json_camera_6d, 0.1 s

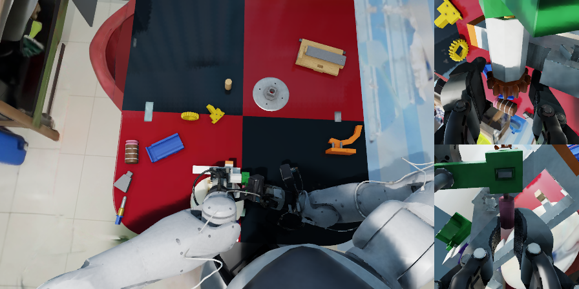R 93 145 861, -97 -23 -7, 6 -51 86, 13. L 6 100 839, 1 -30 95, -3 95 30, 41. Camera 994, 0 -22 -97
{"right": {"position": [0.093, 0.145, 0.861], "rotation": [0.234, -0.827, -0.511, 0.061, -0.512, 0.857], "gripper": 0.013}, "left": {"position": [0.006, 0.100, 0.839], "rotation": [0.999, 0.035, -0.004, -0.032, 0.954, 0.298], "gripper": 0.041}}

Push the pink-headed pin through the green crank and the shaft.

{"right": {"position": [0.093, 0.137, 0.857], "rotation": [0.246, -0.823, -0.512, 0.061, -0.514, 0.856], "gripper": 0.000}, "left": {"position": [0.003, 0.101, 0.840], "rotation": [1.000, 0.030, 0.002, -0.030, 0.955, 0.294], "gripper": 0.001}}
